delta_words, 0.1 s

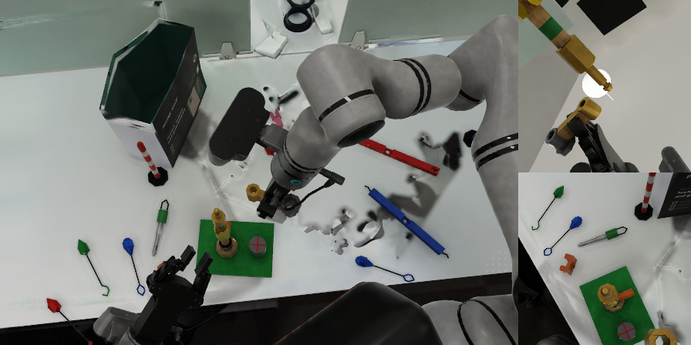R 15 700 226, -19 98 2, 42 6 90, 12. L -90 676 126, 54 -40 74, -74 -65 19, 25. Camera 1017, 0 93 36, 100 0 0

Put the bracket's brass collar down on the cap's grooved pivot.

R left 24 up 8 near 6 tipaway 2 ccw 9 tipleft 2 close 12 L right 0 open 1
